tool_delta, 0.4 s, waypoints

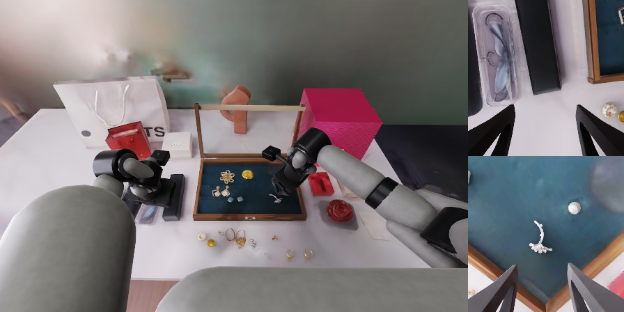R 154 595 440, -16 97 17, 72 0 70, 46. L -205 554 370, 5 95 31, 99 0 -15, 56. Base. Camera 677, 0 72 70, 100 0 0

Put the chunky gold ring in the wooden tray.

R466536472496510510502 L490508507496498511499 B500500500
